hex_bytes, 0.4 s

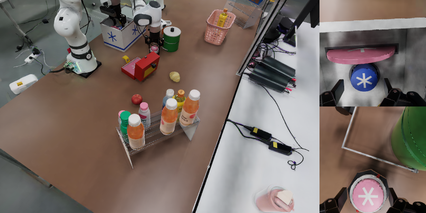R 2 827 1162, 1 99 17, 99 1 -13, 74. L -272 732 1287, 4 99 12, -88 -2 48, 72. Camera 877, 4 81 59, 100 -5 0

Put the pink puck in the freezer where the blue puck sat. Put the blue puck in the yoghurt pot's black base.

80080080080080080026E80E80486B8028067F42F0
